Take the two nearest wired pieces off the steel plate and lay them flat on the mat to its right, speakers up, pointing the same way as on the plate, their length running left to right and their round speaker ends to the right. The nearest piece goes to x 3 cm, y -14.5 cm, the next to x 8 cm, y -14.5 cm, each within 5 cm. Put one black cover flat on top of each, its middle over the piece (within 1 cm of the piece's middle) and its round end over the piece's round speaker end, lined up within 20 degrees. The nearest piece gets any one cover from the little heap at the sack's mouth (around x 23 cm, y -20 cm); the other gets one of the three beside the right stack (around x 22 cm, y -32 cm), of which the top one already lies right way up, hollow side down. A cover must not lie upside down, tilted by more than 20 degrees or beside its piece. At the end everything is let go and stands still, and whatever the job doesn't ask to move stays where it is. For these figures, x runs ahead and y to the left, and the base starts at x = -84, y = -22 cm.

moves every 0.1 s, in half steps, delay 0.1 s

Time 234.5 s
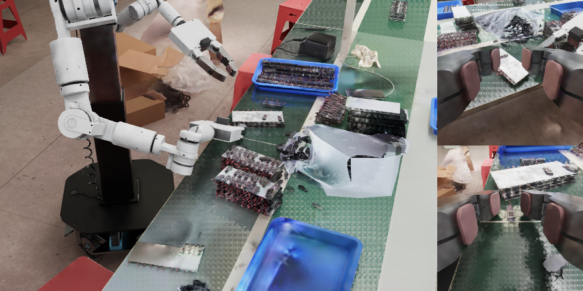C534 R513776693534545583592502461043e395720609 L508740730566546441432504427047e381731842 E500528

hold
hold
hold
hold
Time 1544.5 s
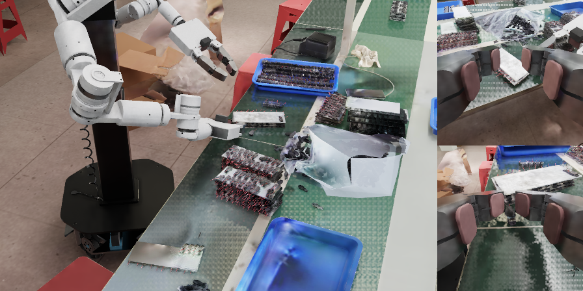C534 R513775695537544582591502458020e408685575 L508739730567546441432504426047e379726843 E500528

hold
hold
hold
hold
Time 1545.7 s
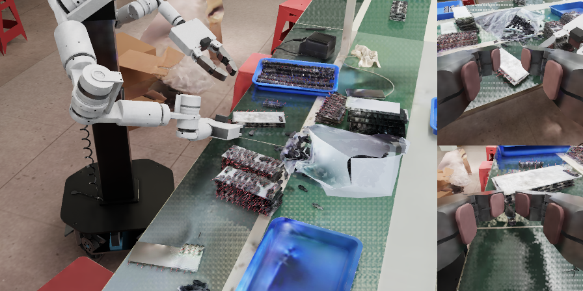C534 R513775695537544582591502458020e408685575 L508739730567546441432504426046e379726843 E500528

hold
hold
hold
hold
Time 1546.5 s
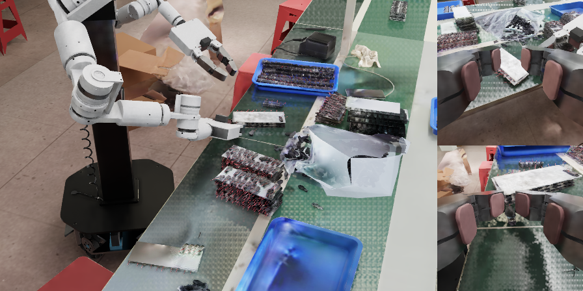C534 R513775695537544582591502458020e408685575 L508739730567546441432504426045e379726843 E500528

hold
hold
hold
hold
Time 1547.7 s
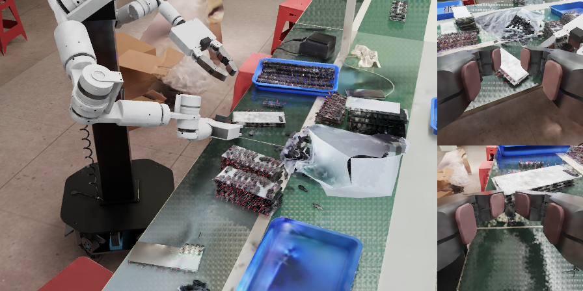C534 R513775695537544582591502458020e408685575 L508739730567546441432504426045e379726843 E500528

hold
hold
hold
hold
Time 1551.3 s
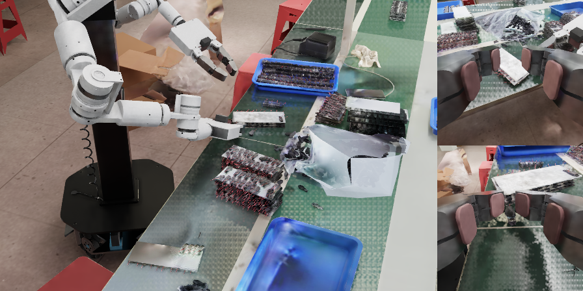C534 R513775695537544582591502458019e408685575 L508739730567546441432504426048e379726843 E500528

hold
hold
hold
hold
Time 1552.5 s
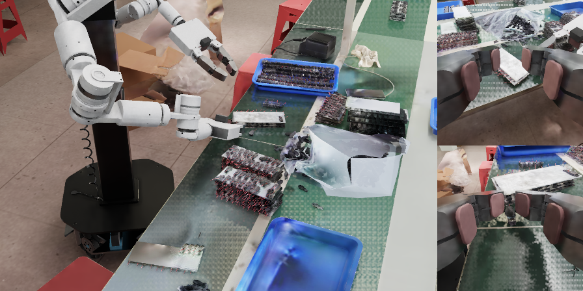C534 R513775695537544582591502458019e408685575 L508739730567546441432504426047e379726843 E500528

hold
hold
hold
hold
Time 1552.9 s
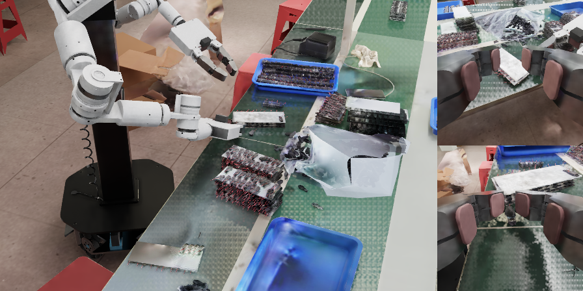C534 R513775695537544582591502458019e408685575 L508739730567546441432504426047e379726843 E500528

hold
hold
hold
hold
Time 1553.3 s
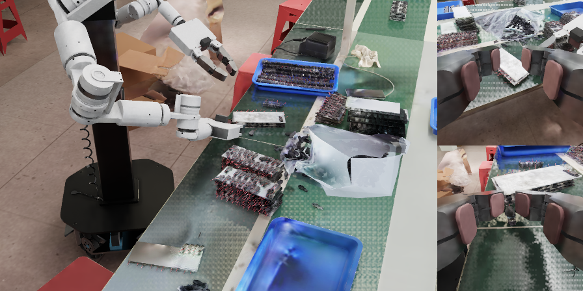C534 R513775695537544582591502458019e408685575 L508739730567546441432504426047e379726843 E500528

hold
hold
hold
hold
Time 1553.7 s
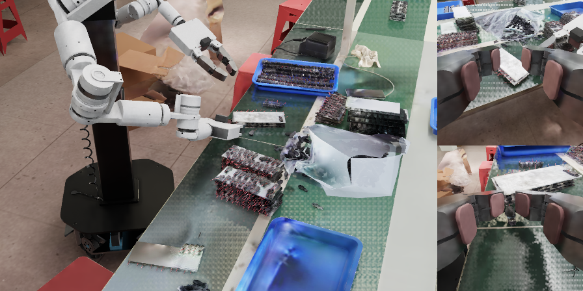C534 R513775695537544582591502458019e408685575 L508739730567546441432504426046e379726843 E500528

hold
hold
hold
R502500500
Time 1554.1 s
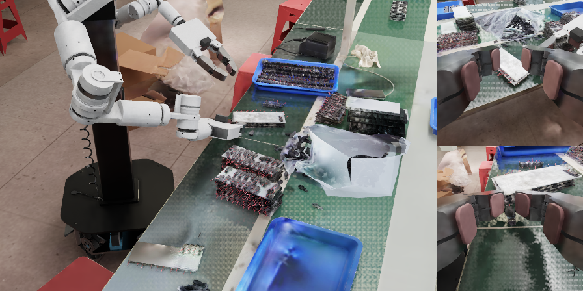C534 R513775695537544582591502458019e408685575 L508739730567546441432504426046e379726843 E500528

R504498499
R504498497
R504498497
R504498499
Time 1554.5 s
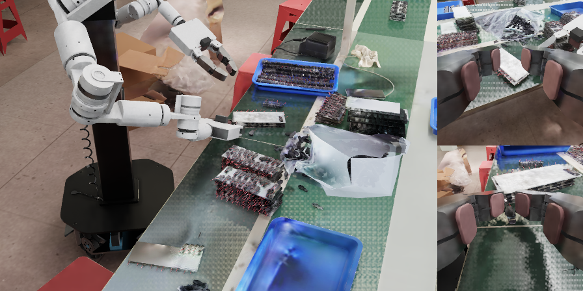C534 R513775695536544582591502458019e408685575 L508739730567546441432504426046e379726843 E500528

R504498499
R502502498
R500504500
R498504500
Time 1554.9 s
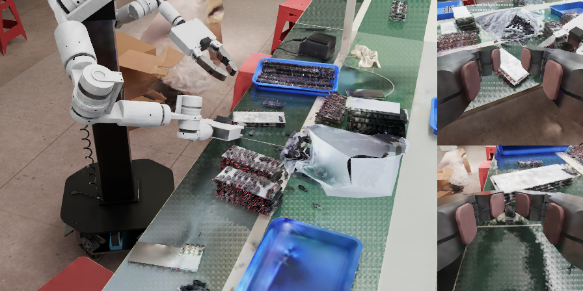C534 R514775694536544582591502458019e408685575 L508739730567546441432504426045e379726843 E500528

R498504500
R498504500
R498504500
R498504500
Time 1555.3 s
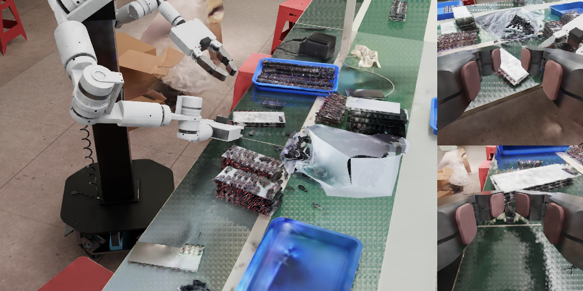C534 R513775694537544582591502458019e408685575 L508739730567546441432504426045e379726843 E500528

hold
hold
hold
hold
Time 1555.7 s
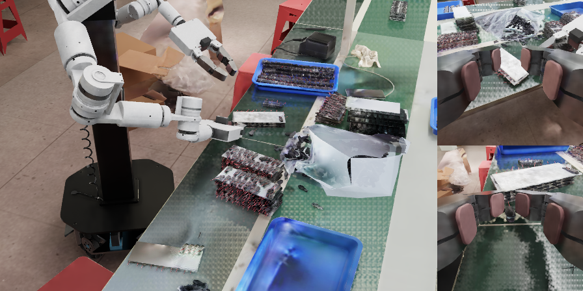C534 R513776694537544582591502458019e408685575 L508739730567546441432504426045e379726843 E500528

hold
hold
hold
hold
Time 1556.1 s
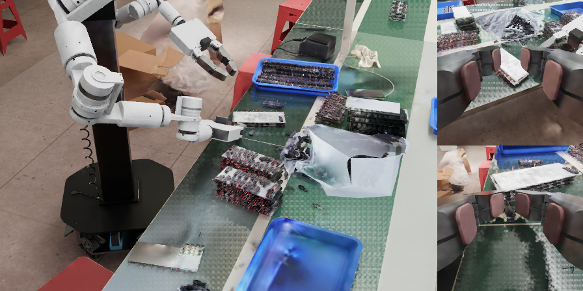C534 R513776694537544582591502458019e408686575 L508739730567546441432504426045e379726843 E500528

hold
hold
hold
hold
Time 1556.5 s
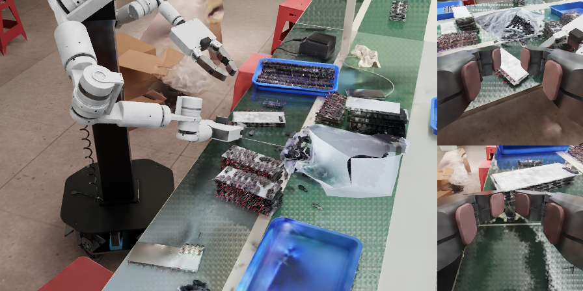C534 R513776694537544582591502458019e408686575 L508739730567546441432504426045e379726843 E500528

hold
hold
hold
hold
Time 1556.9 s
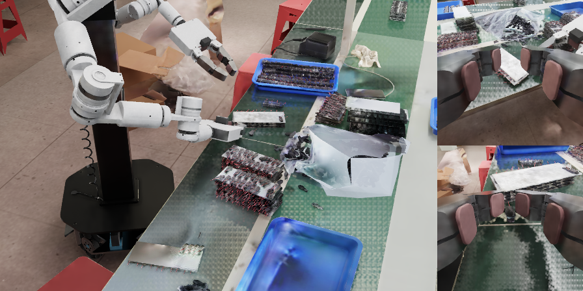C534 R513776694537544582591502458019e408686575 L508739730567546441432504426046e379726843 E500528

hold
hold
hold
hold
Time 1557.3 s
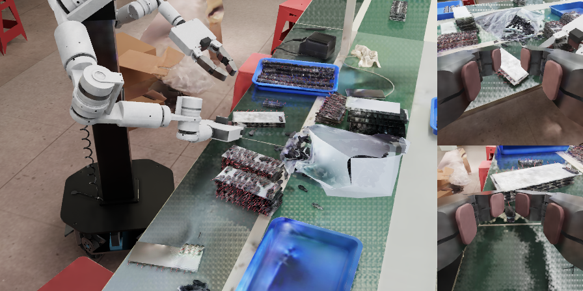C534 R513776694537544582591502458019e408686575 L508739730567546441432504426044e379726843 E500528

hold
hold
hold
hold
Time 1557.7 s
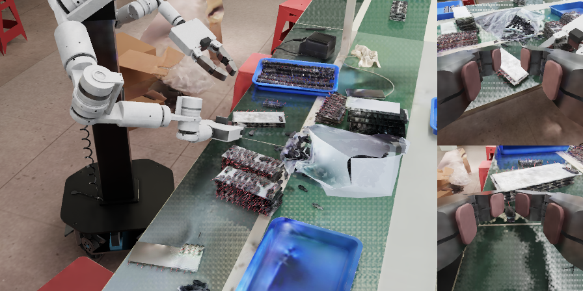C534 R513776694537544582591502458019e408686575 L508739730567546441432504426046e379726843 E500528

hold
hold
hold
hold
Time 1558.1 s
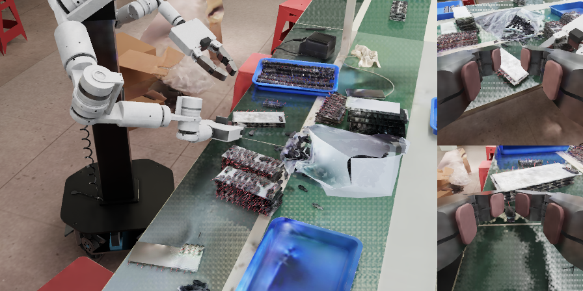C534 R513776694537544582591502458019e408686575 L508739730567546441432504426046e379726843 E500528

hold
hold
hold
hold
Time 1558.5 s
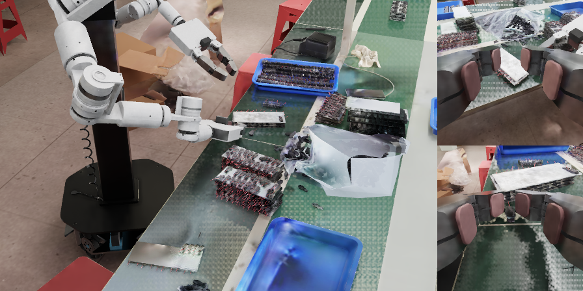C534 R513776694537544582591502458019e408686575 L508739730567546441432504426047e379726843 E500528

hold
hold
hold
hold
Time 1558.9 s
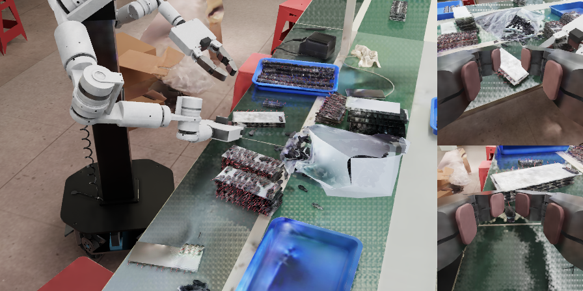C534 R513776694537544582591502458019e408686575 L508739730567546441432504426047e379726843 E500528

hold
hold
hold
hold
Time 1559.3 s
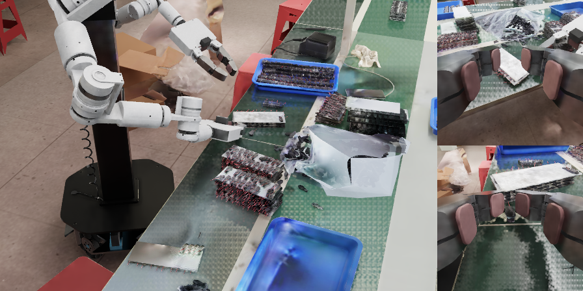C534 R513776694537544582591502458019e408686575 L508739730567546441432504426047e379726843 E500528

hold
hold
hold
hold
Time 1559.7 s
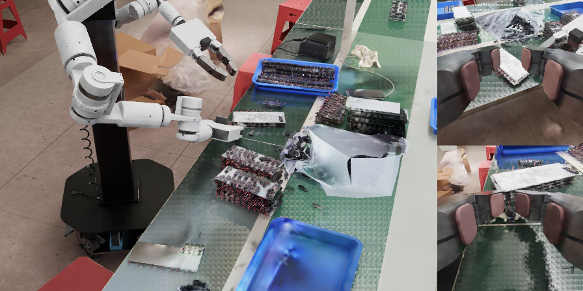C534 R513776694537544582591502458019e408686575 L508739730567546441432504426048e379726843 E500528

hold
hold
hold
hold
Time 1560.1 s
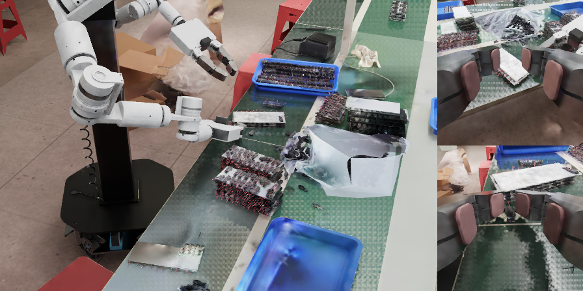C534 R513776694537544582591502458019e408686575 L508739730567546441432504426048e379726843 E500528

hold
hold
hold
hold
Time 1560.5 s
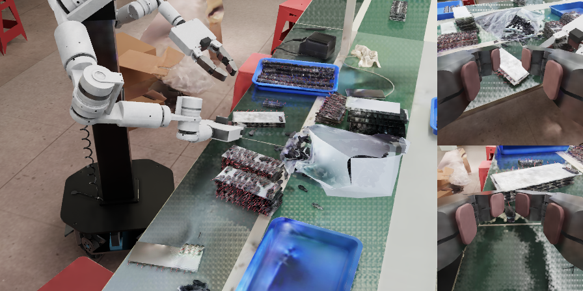C534 R513776694537544582591502458019e408686575 L508739730567546441432504426048e379726843 E500528

hold
hold
hold
hold
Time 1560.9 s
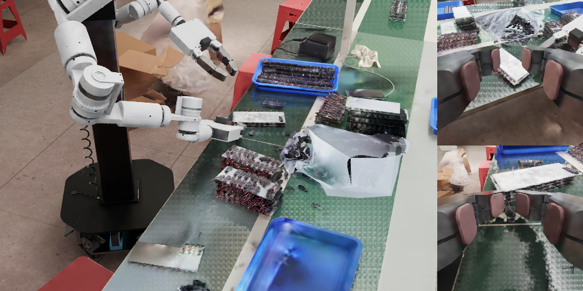C534 R513776694537544582591502458019e408686575 L508739730567546441432504426048e379726843 E500528

hold
hold
hold
hold
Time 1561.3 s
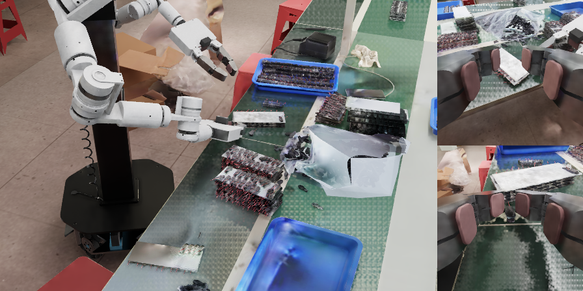C534 R513776694537544582591502458019e408686575 L508739730567546441432504426047e379726843 E500528

hold
hold
hold
hold
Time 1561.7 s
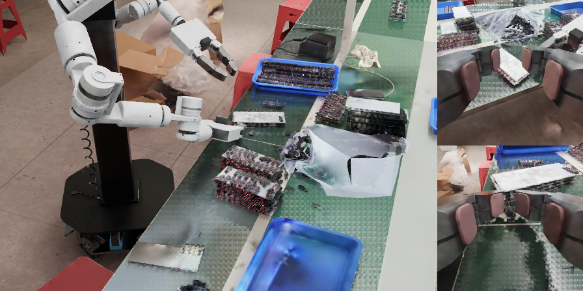C534 R513776694537544582591502458019e408686575 L508739730567546441432504426047e379726843 E500528

hold
hold
hold
hold
